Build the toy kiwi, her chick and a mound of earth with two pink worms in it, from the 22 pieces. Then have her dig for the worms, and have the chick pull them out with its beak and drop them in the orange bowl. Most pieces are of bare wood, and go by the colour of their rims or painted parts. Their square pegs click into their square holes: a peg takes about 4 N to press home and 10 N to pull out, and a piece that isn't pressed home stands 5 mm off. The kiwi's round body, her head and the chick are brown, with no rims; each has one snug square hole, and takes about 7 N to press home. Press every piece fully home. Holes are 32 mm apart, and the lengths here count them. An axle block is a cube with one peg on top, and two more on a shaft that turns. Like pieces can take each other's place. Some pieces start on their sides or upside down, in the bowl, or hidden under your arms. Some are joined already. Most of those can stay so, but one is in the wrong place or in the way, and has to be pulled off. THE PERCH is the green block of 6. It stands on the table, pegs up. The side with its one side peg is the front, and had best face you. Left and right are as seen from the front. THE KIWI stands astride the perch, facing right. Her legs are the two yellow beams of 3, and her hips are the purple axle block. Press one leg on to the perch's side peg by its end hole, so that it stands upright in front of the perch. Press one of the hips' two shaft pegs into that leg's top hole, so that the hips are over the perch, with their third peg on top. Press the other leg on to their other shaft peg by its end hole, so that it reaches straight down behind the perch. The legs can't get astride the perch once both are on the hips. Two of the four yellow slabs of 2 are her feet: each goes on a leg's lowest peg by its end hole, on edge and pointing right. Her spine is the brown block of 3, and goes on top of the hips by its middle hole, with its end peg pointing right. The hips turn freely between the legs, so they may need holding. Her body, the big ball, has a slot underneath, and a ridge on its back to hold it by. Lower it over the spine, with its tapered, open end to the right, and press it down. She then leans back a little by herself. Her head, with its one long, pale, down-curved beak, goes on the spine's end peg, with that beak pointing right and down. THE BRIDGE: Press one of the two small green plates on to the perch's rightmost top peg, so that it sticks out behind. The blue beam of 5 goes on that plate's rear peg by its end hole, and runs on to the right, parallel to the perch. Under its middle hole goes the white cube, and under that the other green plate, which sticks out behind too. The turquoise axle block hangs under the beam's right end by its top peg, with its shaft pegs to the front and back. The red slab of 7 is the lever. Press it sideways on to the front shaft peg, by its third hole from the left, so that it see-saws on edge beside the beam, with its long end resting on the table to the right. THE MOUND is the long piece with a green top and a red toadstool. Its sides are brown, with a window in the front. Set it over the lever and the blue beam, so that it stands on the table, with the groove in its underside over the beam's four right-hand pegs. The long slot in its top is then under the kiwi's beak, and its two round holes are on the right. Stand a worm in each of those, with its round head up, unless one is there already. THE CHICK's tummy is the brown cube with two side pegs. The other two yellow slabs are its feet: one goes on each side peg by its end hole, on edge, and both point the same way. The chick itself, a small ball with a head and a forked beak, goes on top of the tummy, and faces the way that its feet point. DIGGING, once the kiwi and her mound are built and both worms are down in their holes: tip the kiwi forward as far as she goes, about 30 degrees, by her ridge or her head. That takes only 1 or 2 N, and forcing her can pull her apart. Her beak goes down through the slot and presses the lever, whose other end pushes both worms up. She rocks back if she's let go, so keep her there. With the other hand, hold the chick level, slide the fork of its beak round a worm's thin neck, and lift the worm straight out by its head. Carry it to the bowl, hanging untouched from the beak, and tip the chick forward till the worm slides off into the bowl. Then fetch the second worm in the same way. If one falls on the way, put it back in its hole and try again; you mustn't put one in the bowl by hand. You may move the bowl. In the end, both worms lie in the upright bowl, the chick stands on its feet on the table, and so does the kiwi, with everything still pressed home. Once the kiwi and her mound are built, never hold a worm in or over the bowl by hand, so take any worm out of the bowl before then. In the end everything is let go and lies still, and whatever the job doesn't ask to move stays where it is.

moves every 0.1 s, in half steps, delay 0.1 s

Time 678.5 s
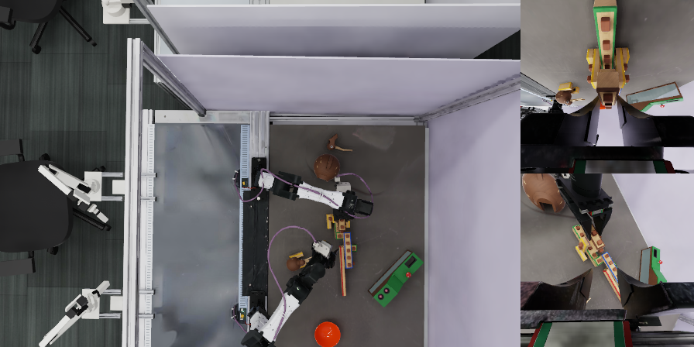C588 R565952186560546566580461454049 L574975214502597476600499505031

R501504456488466522500
R487504456492464524500
R479502452496462526500
R479498460498466524500
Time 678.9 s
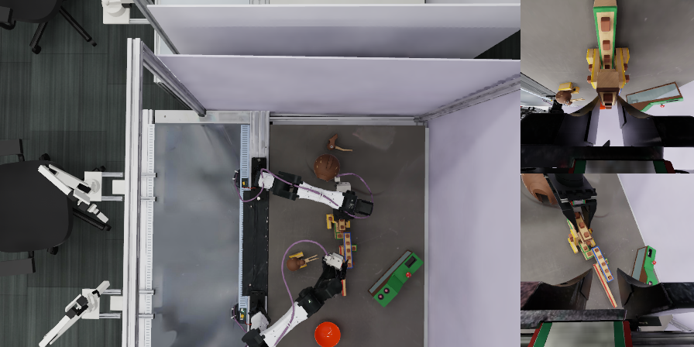C588 R570948177550551570587466464049 L574975214502597476600499505031

R483482448504470522500
R473478451508468522500
R467482459508468524500
R467472453514470522500
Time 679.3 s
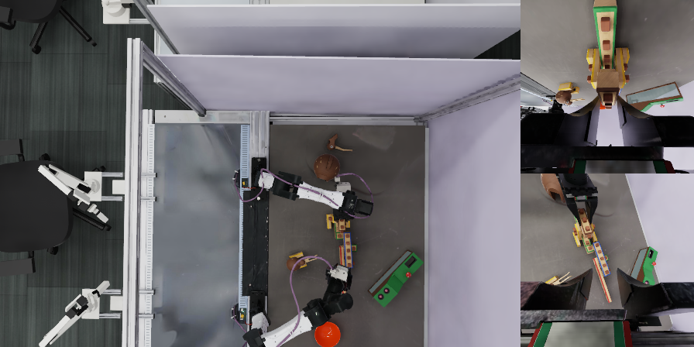C588 R572942168539552576592472472049 L574975214502597476600499505031

R461466453518470522500
R459474463518472522500
R468480477522472522500
R474490493526470521500
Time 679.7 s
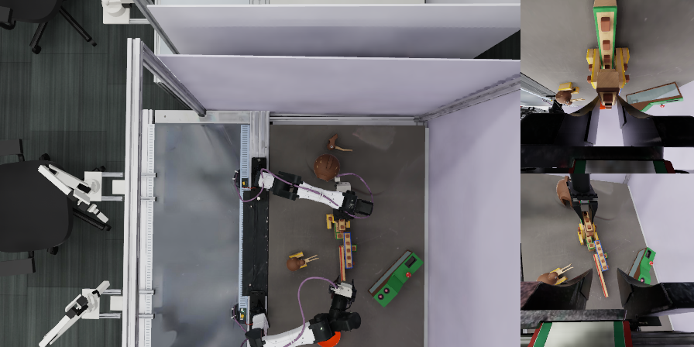C588 R572935159531547582595477477049 L574975214502597476600499505031

R488524520528470523500
R503548540526470523500
R501548546522474518500
R503560552518478516500
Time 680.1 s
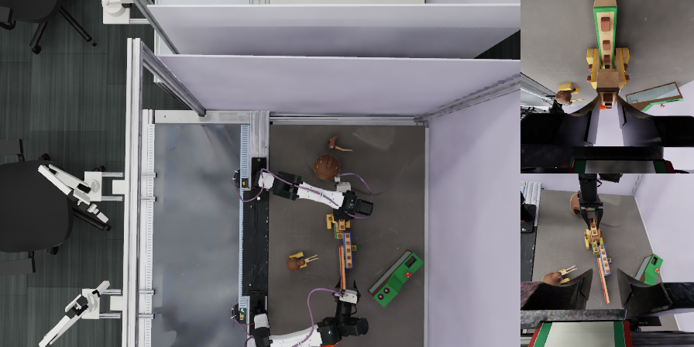C588 R574937159520540589598485485049 L574975214502597476600499505031

R497566558518478514500
R495576568518478516500
R491568556514482516500
R489572554512482518500
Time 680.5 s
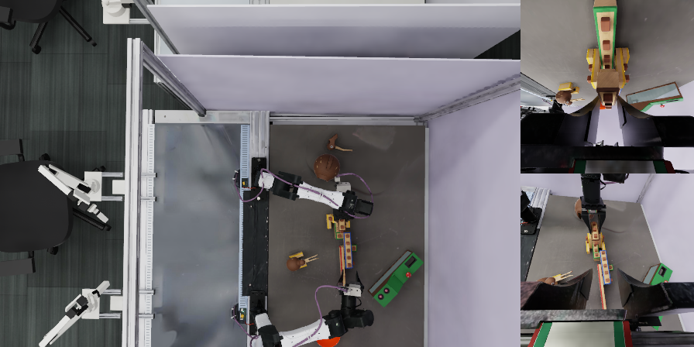C588 R578945166512535593599488492049 L574975214502597476600499505031

R487572552512482516500
R483578560514480518500
R477594564512480520500
R473594565512482522500
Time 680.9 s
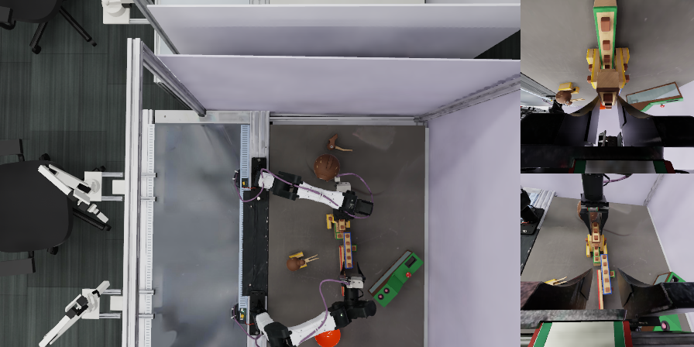C588 R580953173506531595599490497049 L574975214502597476600499505031

R473570551510486518500
R473556547508490514500
R475546542506492512500
R473544539506492512500
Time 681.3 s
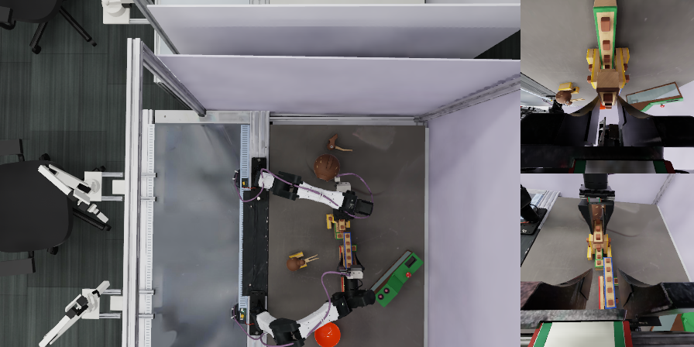C588 R579963180501528596600494501049 L574975214502597476600499505031

R473550535502492514500
R473550529500494514500
R474546522500496514500
R472544521500496514500
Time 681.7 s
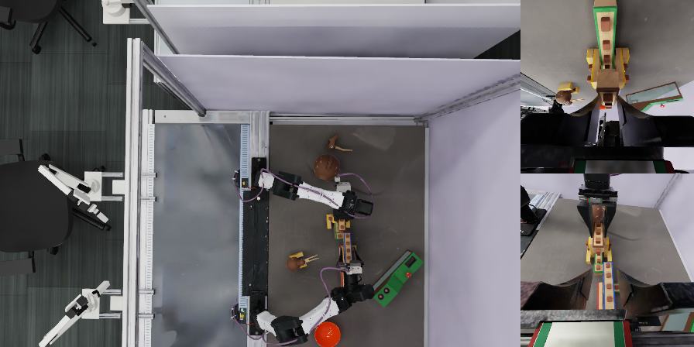C588 R579966185499525597600493503049 L574975214502597476600499505031

R474542516498498514500
R474544516498498516500
R474546516496498516500
R474546514496498516500
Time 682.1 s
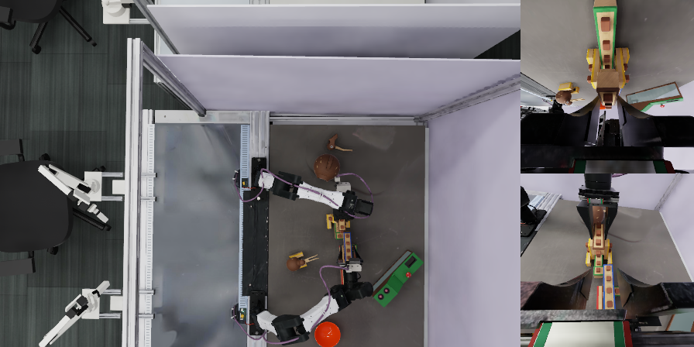C588 R579967187498524597600492504049 L574975214502597476600499505031

R474544510494498516500
R474540506494500516500
R474538504496500514500
R474536502496500514500
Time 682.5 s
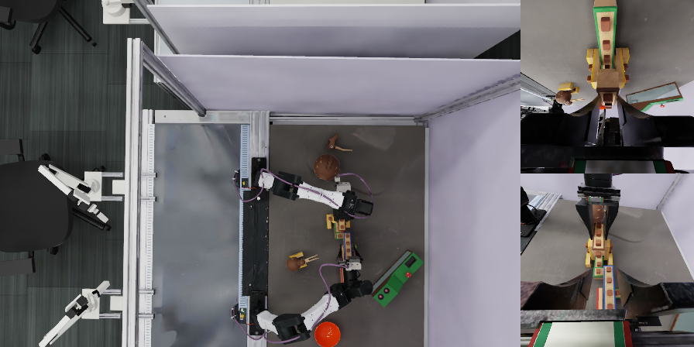C588 R579968188498524597600493504049 L574975214502597476600499505031

R474536502496498514500
R474534502494498514500
R474532502494498514500
R474532502494498514500
R474532502494498514500
R474532502494498514500
R474532502494498514500
R476532502496498514500
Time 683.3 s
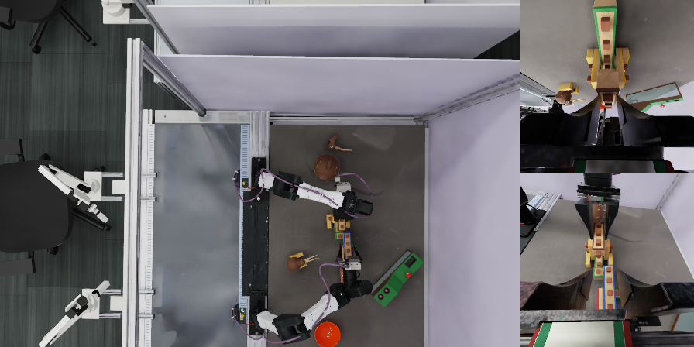C588 R579969188498524597600493504049 L574975214502597476600499505031

R480528500496500514500
R488520498496500510500
R494510498498500506500
R496506498
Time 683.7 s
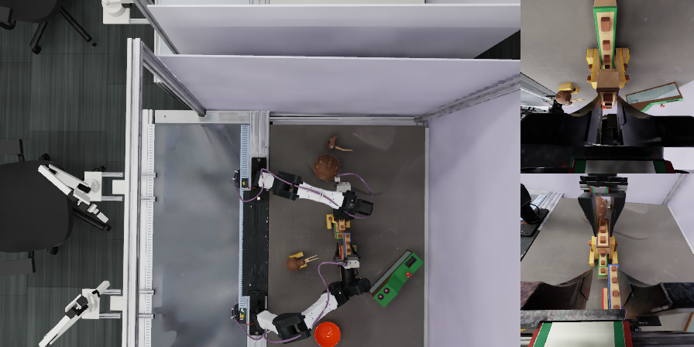C588 R576972189496525597600497505049 L574975214502597476600499505031

R496506498
R498506498
R498504498
R498504498
R498504498
R498504500
R498504500
R498504500
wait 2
R496502504500500502481
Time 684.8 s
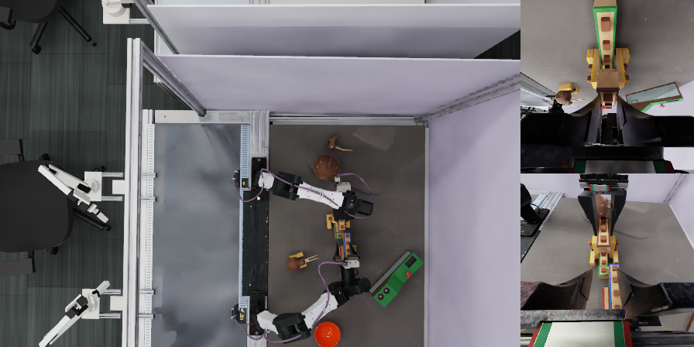C588 R576972188496526597600498505049 L574975214502597476600499505031

R494502510500500502481
R494500514500498502486
R494502516
R498500510
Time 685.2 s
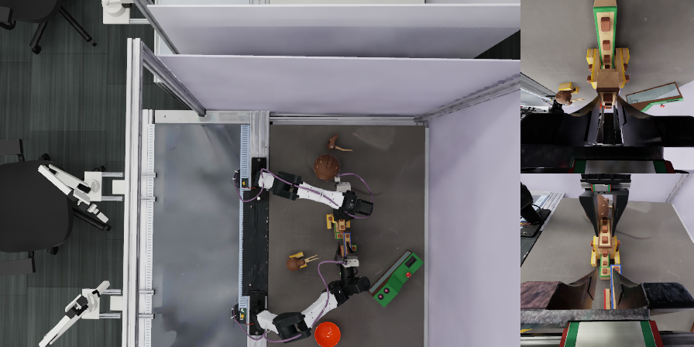C588 R575973190495526596600499505031 L574975214502597476600499505031

R502496506
R504492504
R506492506
R504494512
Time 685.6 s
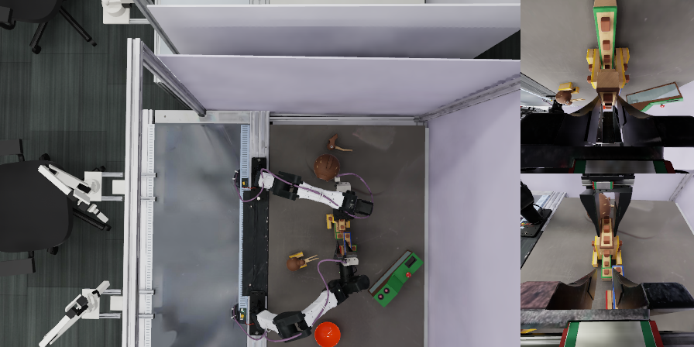C588 R574974190494526596600500506031 L574975214502597476600499505031

R504496518
R506496522
R508494524
R512490518504502494500
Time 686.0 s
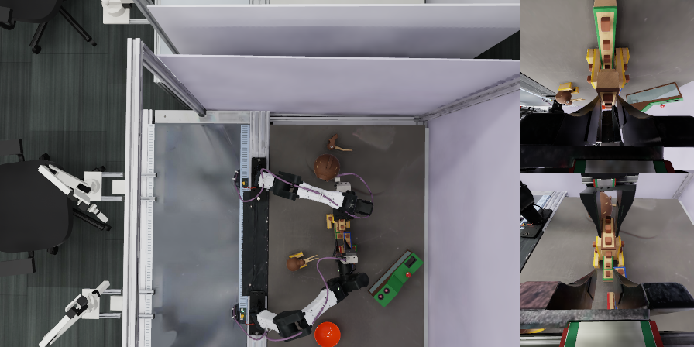C588 R573975192493527596600502506031 L574975214502597476600499505031

R514486520504502492500
R514484520504502492500
R514484524504502492500
R514482526506502492500
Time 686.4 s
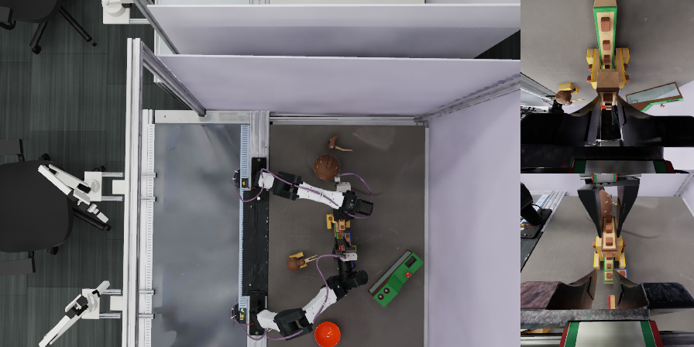C588 R573977194493528596600503506031 L574975214502597476600499505031

R517480528506502490500
R520476524506502490500
R520476524506502488500
R522474524506502488500
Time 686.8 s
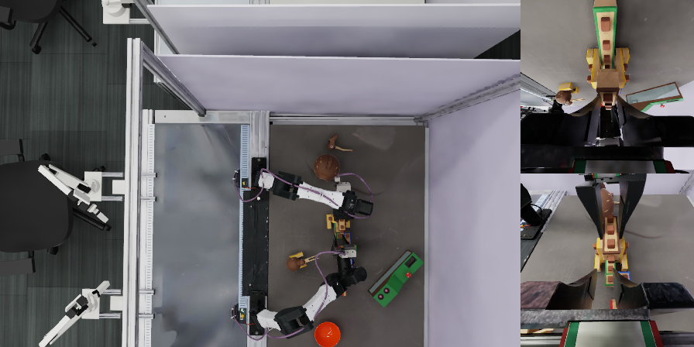C588 R572978197493528596600505506031 L574975214502597476600499505031

R522472524508502488500
R522468522508502488500
R522468518508502488500
R522466514508502488500
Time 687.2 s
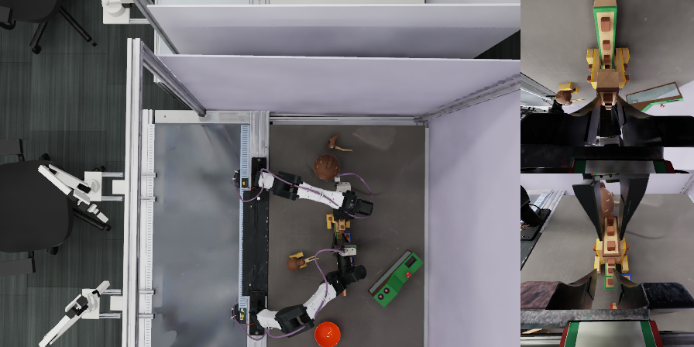C588 R572979198493528596600505506031 L574975214502597476600499505031

R522466512508502488500
R522466512508502488500
R520468512508502488500
R520468512506502488500
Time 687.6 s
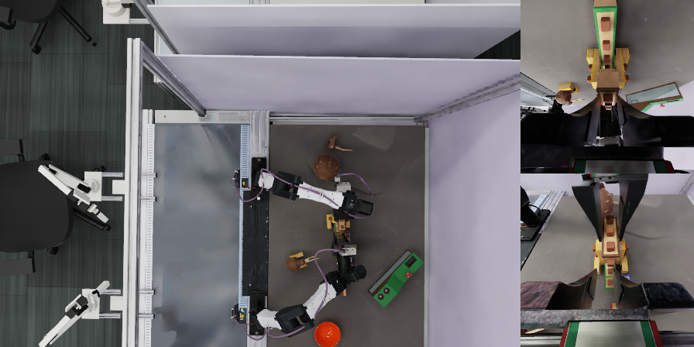C588 R572979198493528596600504506031 L574975214502597476600499505031

R520468512506502488500
R518470510506500488500
R518470510506500490500
R518470510506500490500
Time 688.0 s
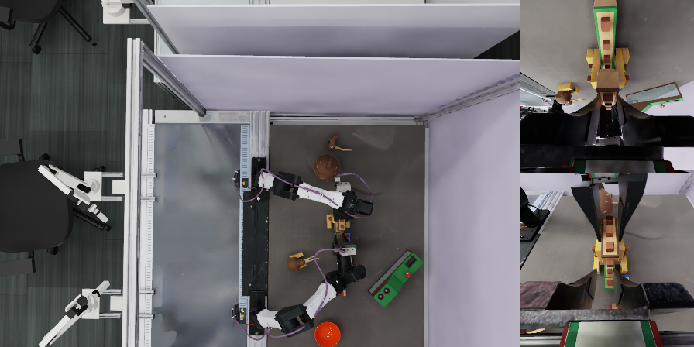C588 R572979199493528596600504506031 L574975214502597476600499505031

R518470510506500490500
R518470510506500490500
R516472510506500490500
R514474508506500490500
R510480506504500492500
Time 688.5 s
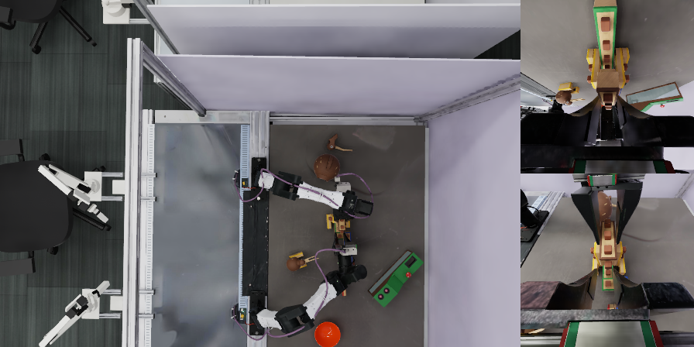C588 R573978199494527596600503506031 L574975214502597476600499505031

R510480506504500492500
R510480506504500492500
R510480506504500492500
R510480506504500492500
R510482506504500492500
R508484504504500494500
R506490502
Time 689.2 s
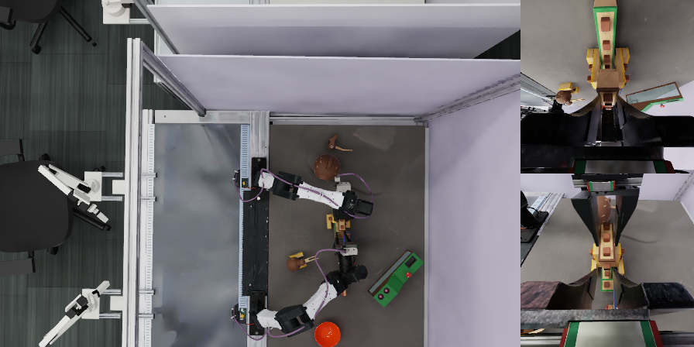C588 R574976200494527596600501506031 L574975214502597476600499505031

R504492502
R504492502
R504494502
R504494502
R504494502
R504494502
R504494502
R502494500
R502496500
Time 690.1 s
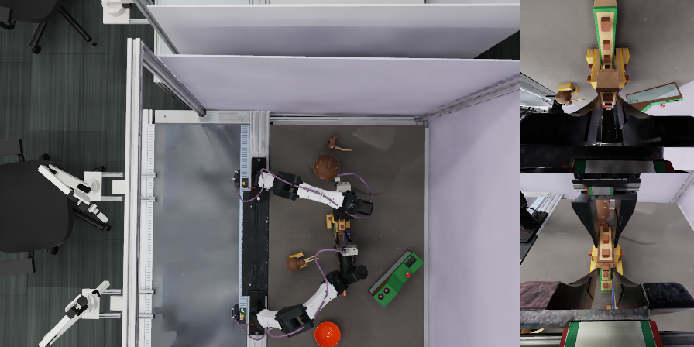C588 R575975200495526596600500506031 L574975214502597476600499505031

hold
R500498500500500500469
R500498500500500500469
R500498500500500500480
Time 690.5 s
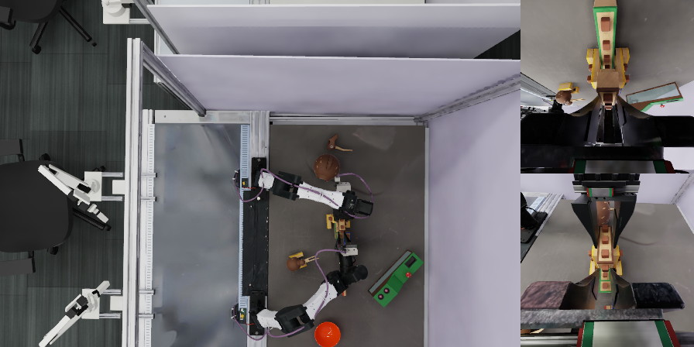C588 R575975200495526596600499505013 L574975214502597476600499505031

R498500500500500500488
R498500500500500500488
R498498500500500500488
R498500498
R498500500
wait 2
L500500500500500500537
L500502500500500500537
L500502500500500500534
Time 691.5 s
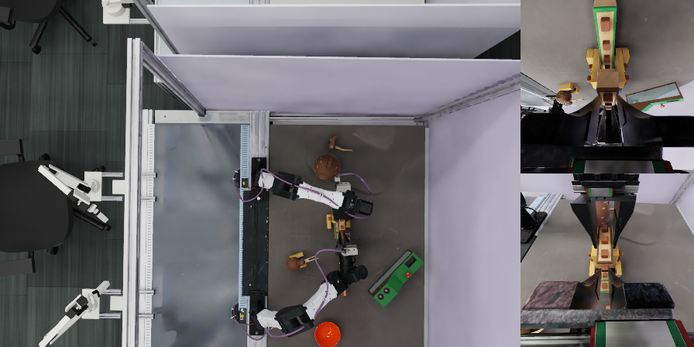C588 R575976200495526596600499505013 L574975214502597476600499505064

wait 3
L500500500
hold
L500490502
L500482504
L500464508500502500500
L500448512500504498500
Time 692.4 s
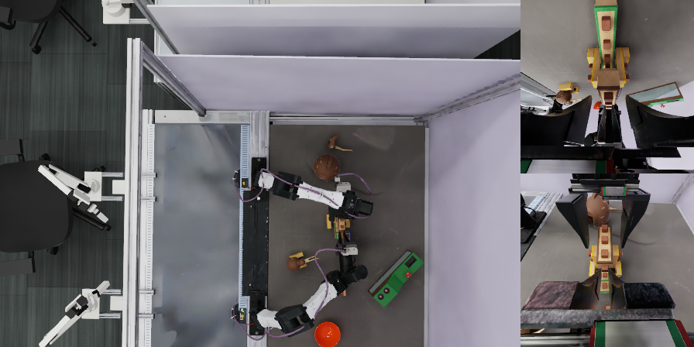C588 R575976200495526596600499505013 L574974214502597477600499505067

L496446518504512496500
L488454524506520494500
L479470528510534494500
L477480528512542490500
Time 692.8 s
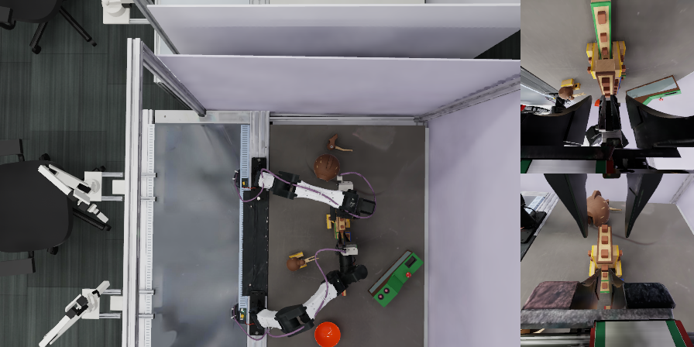C588 R575976200495526596600499505013 L575968215503597476600497501067

L477484530516550488500
L479486532516554484500
L479484534516556484500
L481482536516556482500
